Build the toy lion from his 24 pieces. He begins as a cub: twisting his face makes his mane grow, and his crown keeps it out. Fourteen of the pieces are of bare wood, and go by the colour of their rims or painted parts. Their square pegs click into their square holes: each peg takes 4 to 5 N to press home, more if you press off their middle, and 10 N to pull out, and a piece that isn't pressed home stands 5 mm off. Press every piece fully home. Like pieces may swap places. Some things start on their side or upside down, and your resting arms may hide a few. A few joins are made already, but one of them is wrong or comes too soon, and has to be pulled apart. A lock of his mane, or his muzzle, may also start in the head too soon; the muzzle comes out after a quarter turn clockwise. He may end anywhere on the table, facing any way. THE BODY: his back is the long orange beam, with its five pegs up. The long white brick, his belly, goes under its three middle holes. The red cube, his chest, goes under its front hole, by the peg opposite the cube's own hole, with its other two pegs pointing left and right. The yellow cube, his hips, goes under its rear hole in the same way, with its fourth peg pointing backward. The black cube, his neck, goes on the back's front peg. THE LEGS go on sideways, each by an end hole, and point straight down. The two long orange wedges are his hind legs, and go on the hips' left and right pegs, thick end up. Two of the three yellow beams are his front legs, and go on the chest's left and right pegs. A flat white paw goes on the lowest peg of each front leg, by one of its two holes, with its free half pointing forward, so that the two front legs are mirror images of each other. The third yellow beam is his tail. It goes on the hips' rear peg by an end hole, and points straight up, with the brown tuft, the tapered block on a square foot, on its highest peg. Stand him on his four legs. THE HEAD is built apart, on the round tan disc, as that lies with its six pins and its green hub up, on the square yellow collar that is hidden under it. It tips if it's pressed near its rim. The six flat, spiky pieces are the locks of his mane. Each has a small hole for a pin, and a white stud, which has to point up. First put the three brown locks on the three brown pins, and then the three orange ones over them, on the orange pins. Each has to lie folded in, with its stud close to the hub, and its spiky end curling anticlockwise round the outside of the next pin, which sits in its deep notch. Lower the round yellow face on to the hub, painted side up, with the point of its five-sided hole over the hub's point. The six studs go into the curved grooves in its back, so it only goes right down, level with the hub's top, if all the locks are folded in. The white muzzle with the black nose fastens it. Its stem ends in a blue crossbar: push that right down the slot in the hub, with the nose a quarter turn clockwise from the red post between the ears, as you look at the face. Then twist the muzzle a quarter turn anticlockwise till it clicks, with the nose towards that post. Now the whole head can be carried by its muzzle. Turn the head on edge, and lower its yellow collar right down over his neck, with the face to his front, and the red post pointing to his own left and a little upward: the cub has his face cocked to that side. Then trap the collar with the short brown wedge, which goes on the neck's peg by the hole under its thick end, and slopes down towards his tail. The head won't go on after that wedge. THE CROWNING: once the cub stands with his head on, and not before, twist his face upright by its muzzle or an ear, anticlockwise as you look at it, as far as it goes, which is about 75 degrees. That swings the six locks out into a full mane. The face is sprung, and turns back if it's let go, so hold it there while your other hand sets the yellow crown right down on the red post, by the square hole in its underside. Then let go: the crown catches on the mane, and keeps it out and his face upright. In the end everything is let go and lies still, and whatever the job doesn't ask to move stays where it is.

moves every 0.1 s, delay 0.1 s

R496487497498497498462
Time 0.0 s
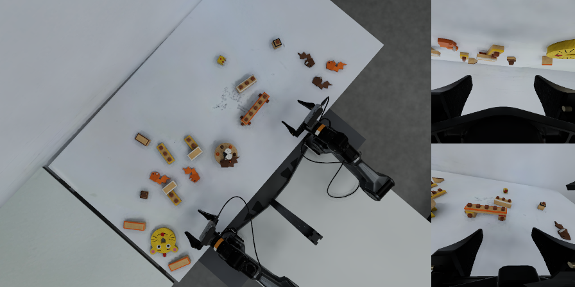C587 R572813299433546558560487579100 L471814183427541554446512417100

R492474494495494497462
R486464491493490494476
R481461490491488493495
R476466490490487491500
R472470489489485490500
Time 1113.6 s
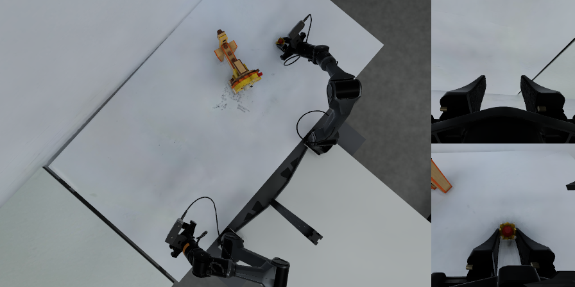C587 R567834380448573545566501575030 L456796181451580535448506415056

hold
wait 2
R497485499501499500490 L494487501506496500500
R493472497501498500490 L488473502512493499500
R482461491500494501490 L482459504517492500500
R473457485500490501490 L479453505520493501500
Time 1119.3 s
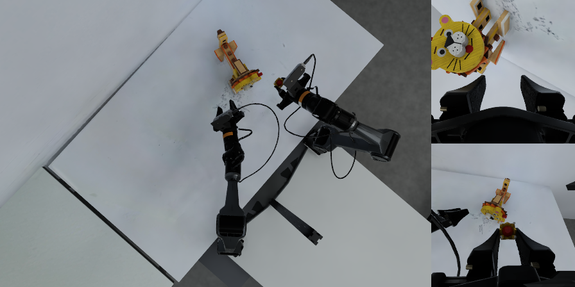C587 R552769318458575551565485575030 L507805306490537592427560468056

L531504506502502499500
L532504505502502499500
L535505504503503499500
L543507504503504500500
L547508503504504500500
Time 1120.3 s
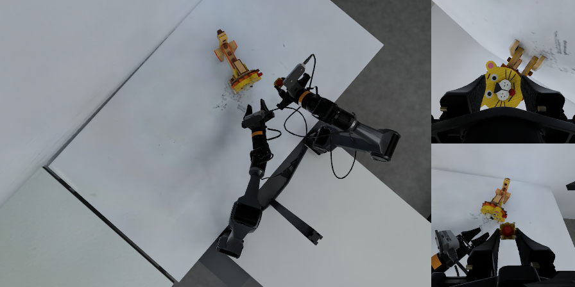C587 R552770318458575551565485575030 L537812310497530595424561478056

L503488517513490512500
L494487516513487514500
L490487514512486514500
L490488510510485514500
L491490506509485514500
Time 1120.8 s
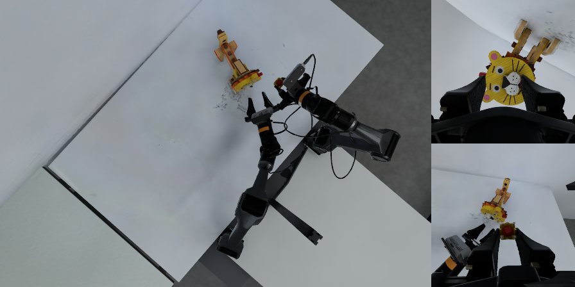C587 R552770318458575551565485575030 L536807317479512597418552476056

L492492502508484514500
L492495500506485513500
L496496499504490509500
L497497500503493506500
L497497502502495504500
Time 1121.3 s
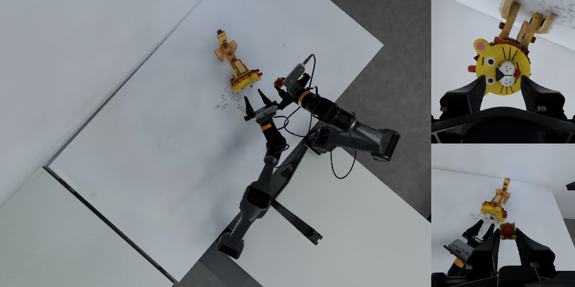C587 R552770318458575551565485575030 L531804317460498591416540464056

L497498503502496504500
L497499503501496504500
L498499502501497503500
hold
hold
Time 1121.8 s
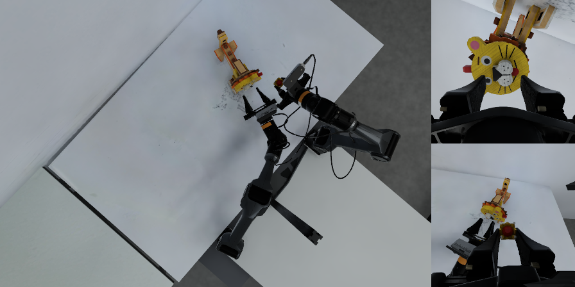C587 R552770318458575551565485575030 L529804318455495589416537460056

hold
hold
hold
hold
L499500506
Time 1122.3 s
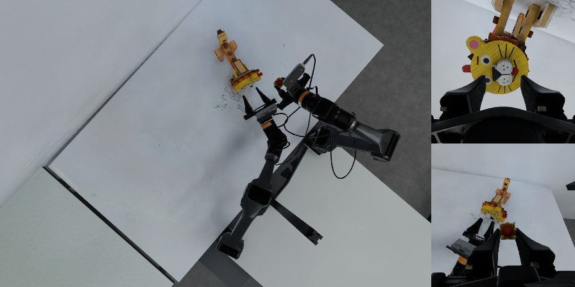C587 R552770318458575551565485575030 L529804318454494589416537459056

L498500510
L497501511500501500500
L496503510
L496504509
L497503508
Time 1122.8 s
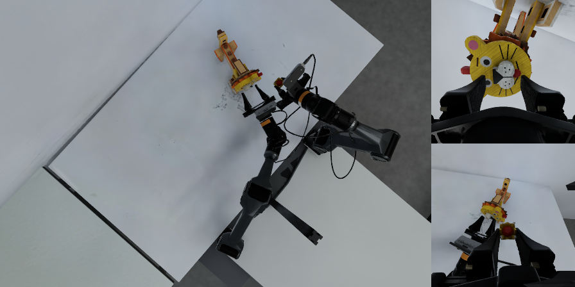C587 R552770318458575551565485575030 L528803321454493588417537459056

L497502508
L498501508
L498501508
L499502506
L500502504
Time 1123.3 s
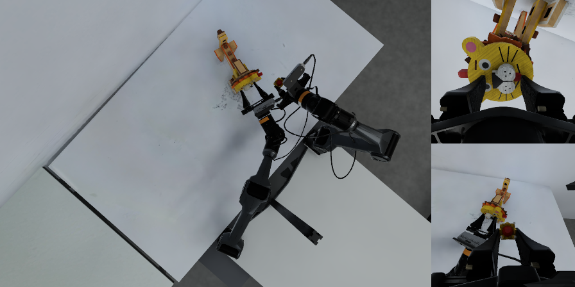C587 R552770318458575551565485575030 L527803324454493588416537460056

L500502502
L500502502
L500502502
L500502502
L500502501
L500502501
L500502501
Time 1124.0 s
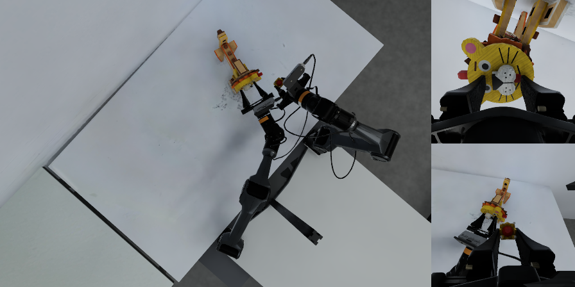C587 R552770318458575551565485575030 L526804324454493589416537460056

hold
hold
hold
hold
hold
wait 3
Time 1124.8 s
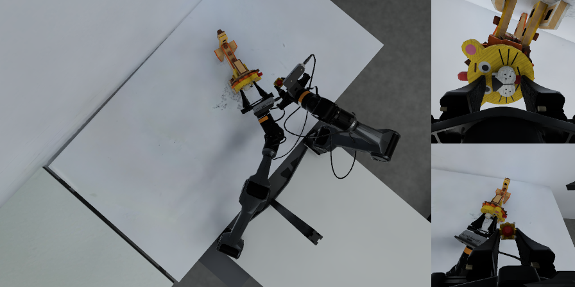C587 R552770318458575551565485575030 L526804324455494589416537460056

hold
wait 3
L500499500500500500460
L500499500500500500460
L500499500500500500460
L500499500500500500467
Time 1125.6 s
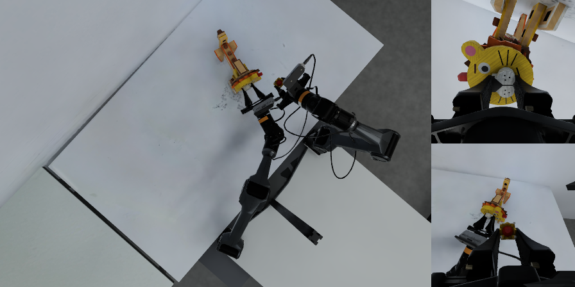C587 R552770318458575551565485575030 L526805324455494589416537460034

L500498500500500500467
L500499500500500500467
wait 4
L501499500503500494490
L502499499507500488490
L502500499509500483490
L503499499511500481490
L503499499511500480490
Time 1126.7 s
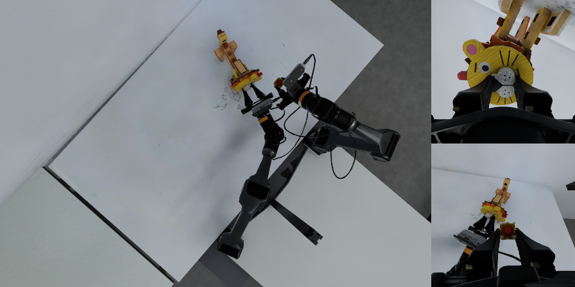C587 R552770318459575551565485575030 L527805324454494589420547462034

L503499500511500480490
L503499500511500480490
L503500500512500481490
L503500500512500481490
L503500500512500481490
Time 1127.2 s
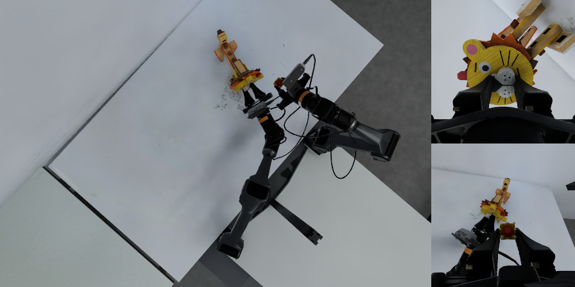C587 R552770318459575551565485575030 L527806325453494588436570470034

L503500499512500481490
L503499499512500481490
L503499500511500481490
L503499500511500481490
L503499500511500481490
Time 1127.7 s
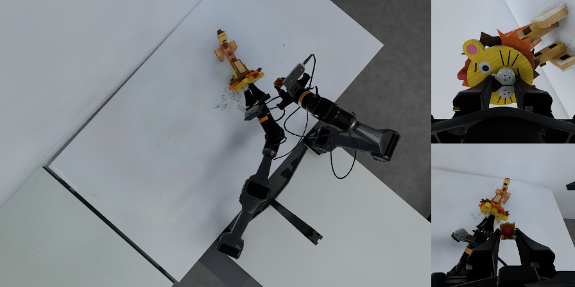C587 R552770318459575551565485575030 L528807325451494587456588481034

L503499500512500481490
L503499500512500481490
L503499500512500481490
L503499500511500481490
L503499500511500481490
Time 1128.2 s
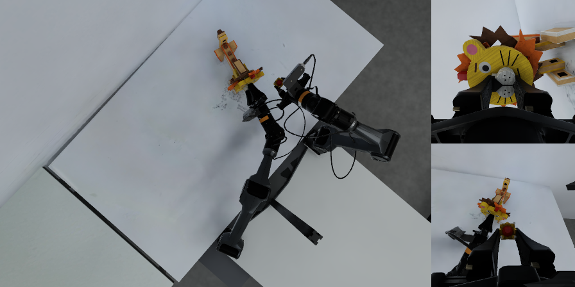C587 R552770318459575551565485575030 L529808326450495586479598494034

L503499500511500481490
L503499500512499481490
L504499500512500481490
L504499500511500481490
L503499500508500487490
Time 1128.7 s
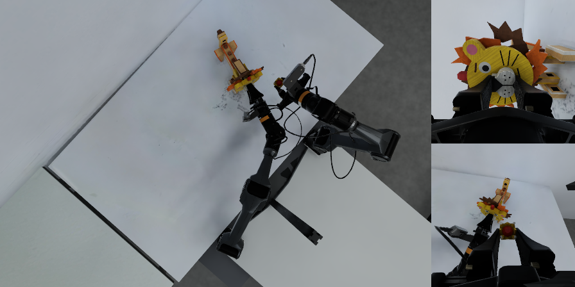C587 R552770318459575551565485575030 L531808327449496586508599509034

L503499500505500493490
L503499499503500497490
L503500499
L503500499
L503500499
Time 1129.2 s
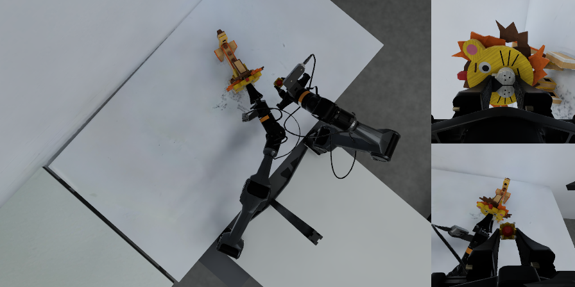C587 R552770318459575551565485575030 L531808327448497586513598512034

L503500499
L503500499
L503499499
L502499499
L502500500
L502499500
L502499500
L502499500
L502499500
L502499500
L502500499
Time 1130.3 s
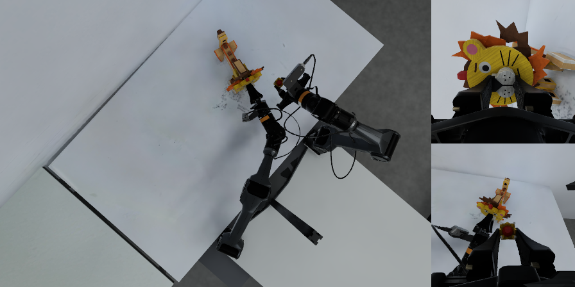C587 R552770318459575551565485575030 L531808327448496585513598513034

L502500499
L502499500
L502499500
hold
L502499500
L502499499
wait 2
R491506500498506499490
R482513501496512499490
R475515499496518501490
R472514498497521502490
R469510496501521505490
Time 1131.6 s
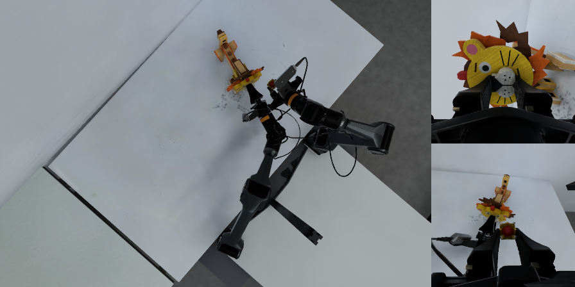C587 R545775317466577553573486567030 L531808327448496585513598513034

R470504495503520508490
R479500497503514507490
R483499502503510506490
R485500505503507504490
R485501506503506504490
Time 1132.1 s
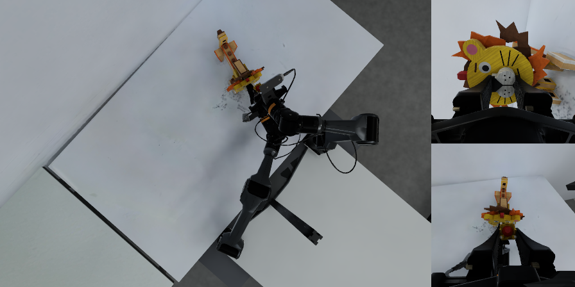C587 R534778316472574561585490551030 L531808327448496585513598513034

R487500504502504503490
R490499506501502503490
R493499507
R494499508
R495499509
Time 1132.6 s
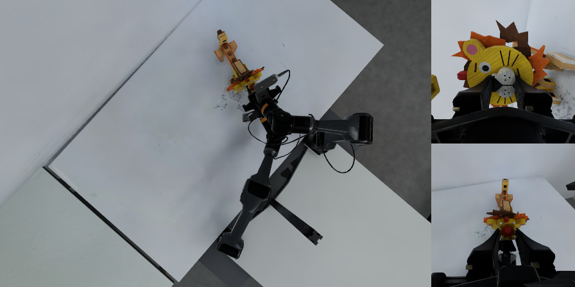C587 R529780318472572563587492548030 L531808327448496585513598513034

R496500509
R496500509
R497499508
R498497506
R500496504
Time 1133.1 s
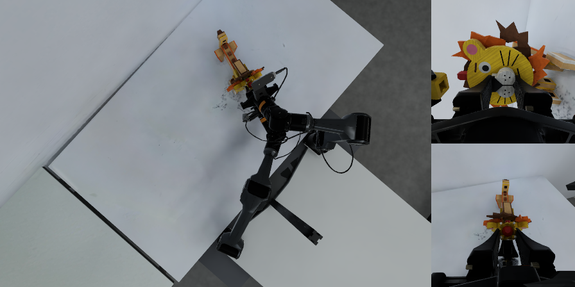C587 R528782320472572563587492548030 L531808327448496585513598513034

R500495503
R500496503
R501496503
R501496503
R501496503
R501496503
R501496503
R501496502
R500497502
R501498501
